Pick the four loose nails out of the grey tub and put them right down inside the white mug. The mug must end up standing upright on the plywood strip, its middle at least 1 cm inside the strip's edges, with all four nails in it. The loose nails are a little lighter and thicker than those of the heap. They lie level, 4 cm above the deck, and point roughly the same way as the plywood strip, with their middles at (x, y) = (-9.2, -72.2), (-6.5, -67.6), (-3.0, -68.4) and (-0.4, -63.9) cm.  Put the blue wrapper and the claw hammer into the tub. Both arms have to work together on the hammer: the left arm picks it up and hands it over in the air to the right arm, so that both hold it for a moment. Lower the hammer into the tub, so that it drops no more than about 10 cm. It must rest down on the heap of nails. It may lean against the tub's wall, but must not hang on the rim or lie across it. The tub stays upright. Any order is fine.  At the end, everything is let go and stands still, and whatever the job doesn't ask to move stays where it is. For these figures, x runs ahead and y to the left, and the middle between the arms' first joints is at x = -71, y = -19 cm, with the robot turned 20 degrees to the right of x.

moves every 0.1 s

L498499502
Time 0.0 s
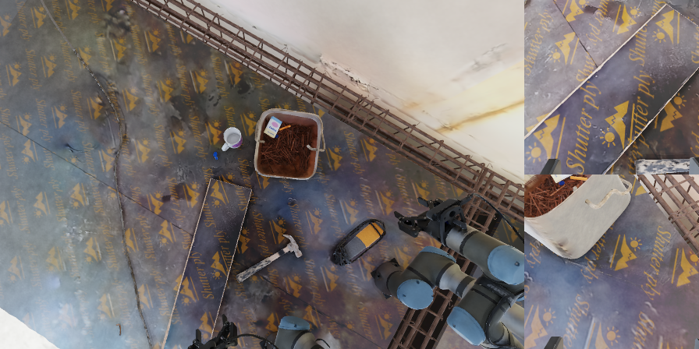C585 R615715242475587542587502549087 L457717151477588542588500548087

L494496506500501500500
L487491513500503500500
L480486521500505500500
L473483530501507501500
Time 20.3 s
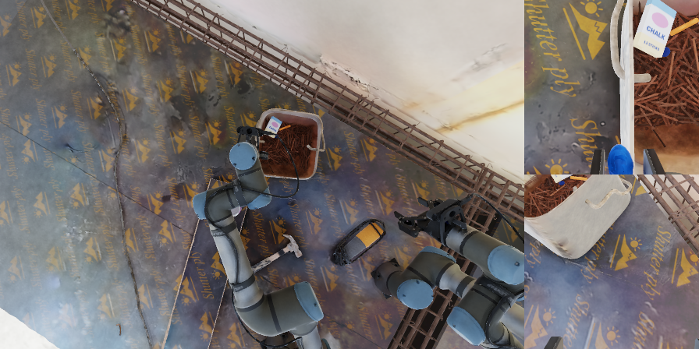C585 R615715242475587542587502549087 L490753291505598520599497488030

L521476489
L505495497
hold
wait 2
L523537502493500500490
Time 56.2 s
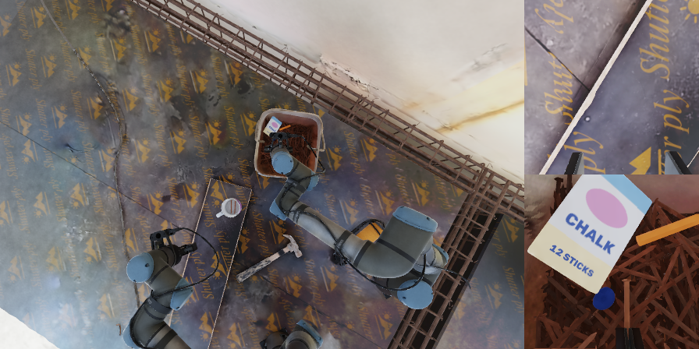C585 R518807311501591541600500498004 L424768198516599502594485530060

hold
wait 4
R500494500
R500489499
R500489499
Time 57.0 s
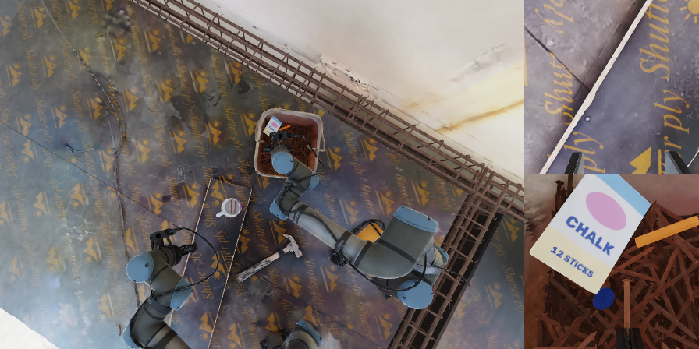C585 R518805310501591541600499498004 L424768198516599502594485530060

R500493499
R499497499
R500498499
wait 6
R498492498499500501496
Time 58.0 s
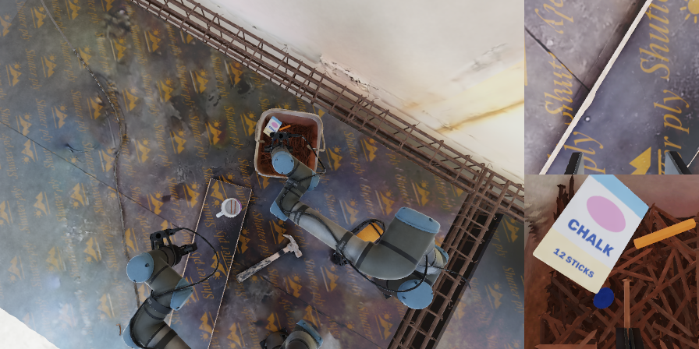C585 R518804310501591541600500498004 L424768198516599502594485530060

R493471490496500503496
R488441478492500506496
R486413466489500508496
R490397456487500510496
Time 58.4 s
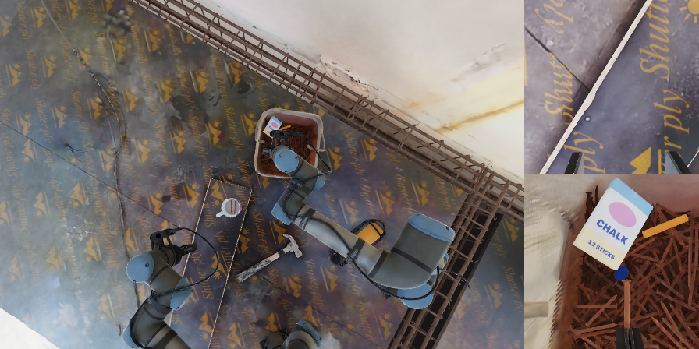C585 R514782301494595531600507497004 L424768198516599502594485530060

R496392450486500510496
R503398449486500509496
R507416455489500507496
R506445469493500505496
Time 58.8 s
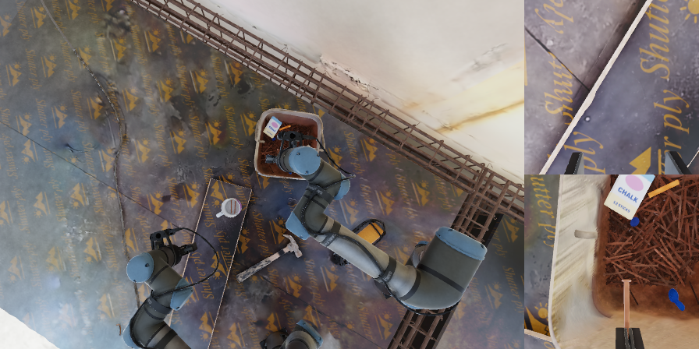C585 R515749285485597517599516496004 L424768198516599502594485530060

R503476486497500502496
R500494497
hold
hold
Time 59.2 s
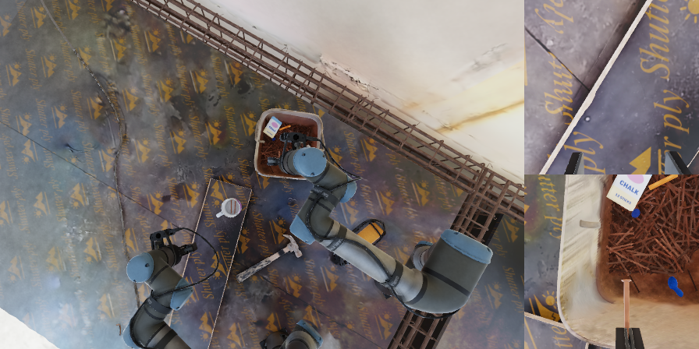C585 R516743282483597514598518495004 L424768198516599502594485530060

hold
R491504495498500500496
R468512482494500499496
R439524463489500498496
R416536443484500496496
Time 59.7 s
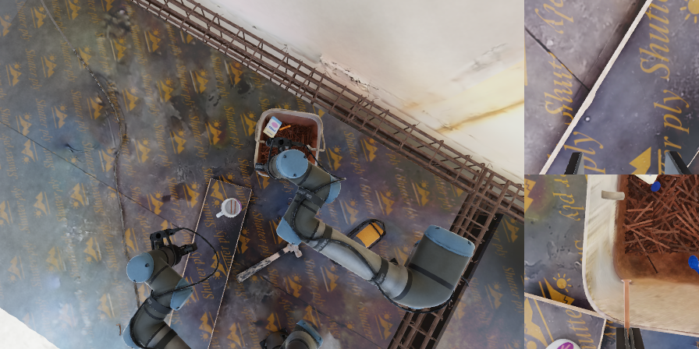C585 R501748273484599505599516494004 L424768198516599502594485530060

R408544427482500494496
R412548417481501492496
R425547416483501491496
R443540427486502491496
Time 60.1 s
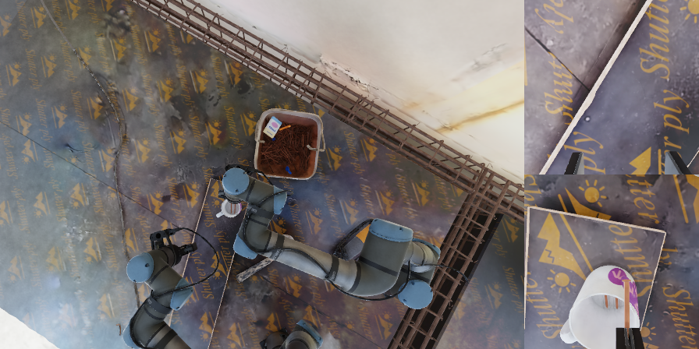C585 R471765244494598483599504490004 L424768198516599502594485530060

R465527451491501494496
R485513478496501497496
R497504495
hold
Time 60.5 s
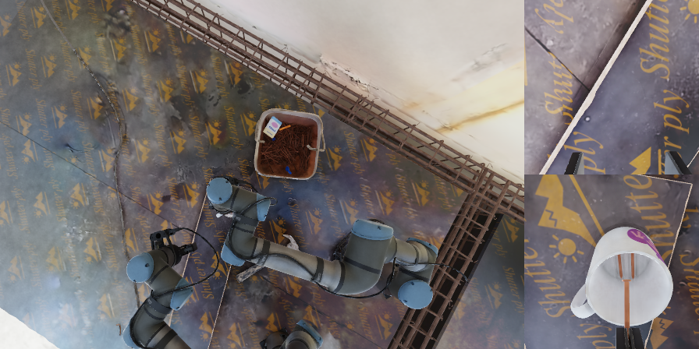C585 R464770235498597477599500489004 L424768198516599502594485530060

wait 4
R499514500
R498544501
R499571500
R502565499
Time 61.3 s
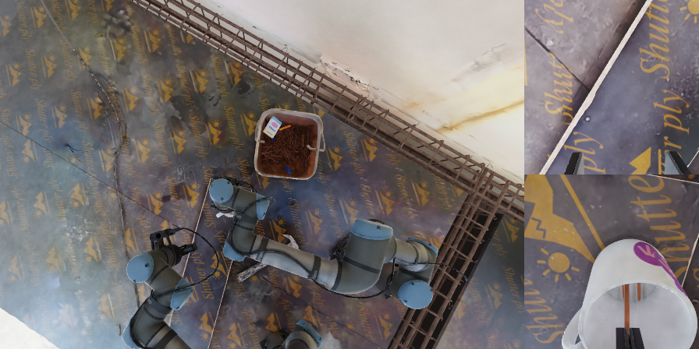C585 R464786236498597478599500489004 L424768198516599502594485530060

R503535499
R501510499
hold
hold
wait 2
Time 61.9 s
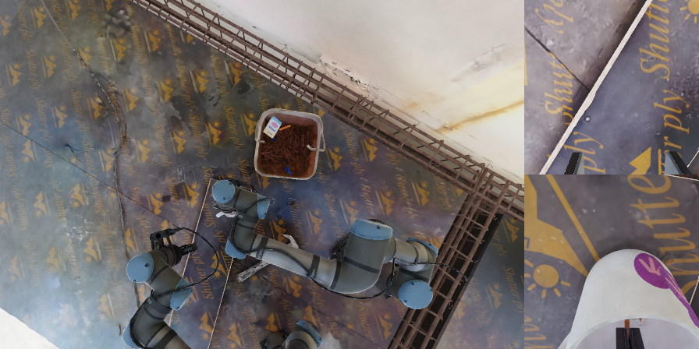C585 R464792235498597477599500489004 L424768198516599502594485530060

R500496500500500500514
R500491500500500500507
R500486500500500500524
R500483500500500500513
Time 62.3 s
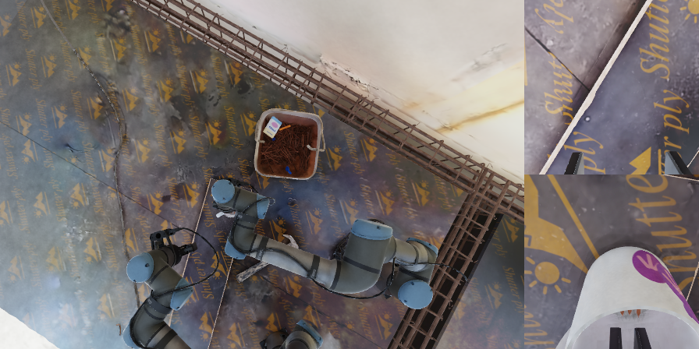C585 R464790235498597477599499489012 L424768198516599502594485530060

R500480500500500500516
R500480500
R499480500
R499481500
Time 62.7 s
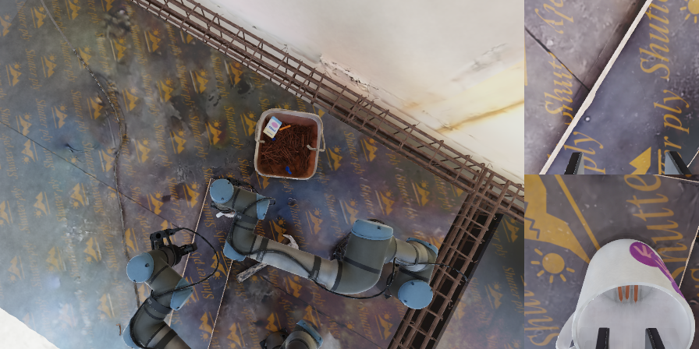C585 R464783235498597477599499489028 L424768198516599502594485530060

R499481500
R500486500
R500491500
R500496500
